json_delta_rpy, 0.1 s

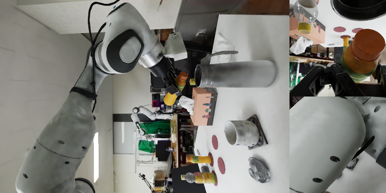R 583 -312 293, 18 82 -55, -97 22 0, 47. Camera 102 -614 386, 81 58 7, 5 6 -100

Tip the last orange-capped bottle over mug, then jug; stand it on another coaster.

{"arm": {"grip": 0.09}}
